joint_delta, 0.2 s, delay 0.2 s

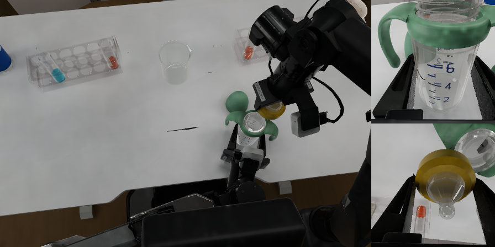R joints 27 116 -106 82 1 -162, 273 -190 151, 0 0 -100, -17 99 0, 60. L joints -79 149 -67 -77 58 -5, 240 -153 55, 94 -35 -3, -35 -94 0, 59. Camera 55 26 706, 33 -4 -94, -13 -99 0

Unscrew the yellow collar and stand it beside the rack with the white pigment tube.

R342602479424492551459 L502490508500489502514
